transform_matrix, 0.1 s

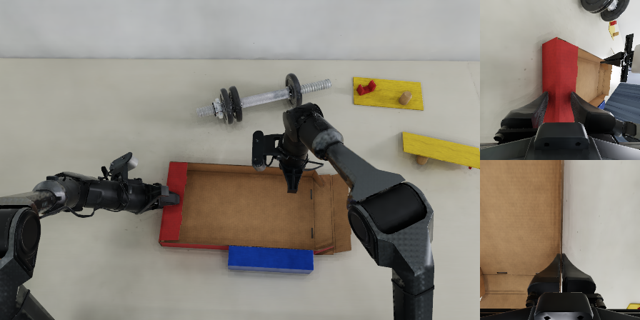R 393 -118 38, 0 -1 -100, 100 -4 0, 3. L 306 159 45, 18 -67 -72, -3 -73 68, 42. Camera 11 0 909, 42 0 -91, 2 -100 1
right matrix: 0.035 0.999 -0.003 0.393 0.999 -0.035 -0.006 -0.118 -0.006 -0.002 -1.000 0.038; gripper: 0.003
left matrix: 0.983 -0.029 0.184 0.306 0.105 -0.732 -0.673 0.159 0.154 0.681 -0.716 0.045; gripper: 0.042

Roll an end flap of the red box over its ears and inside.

right matrix: 0.032 0.999 -0.002 0.394 0.999 -0.032 0.000 -0.116 0.000 -0.002 -1.000 0.040; gripper: 0.000
left matrix: 0.983 -0.028 0.183 0.310 0.076 -0.839 -0.539 0.155 0.169 0.543 -0.822 0.045; gripper: 0.036
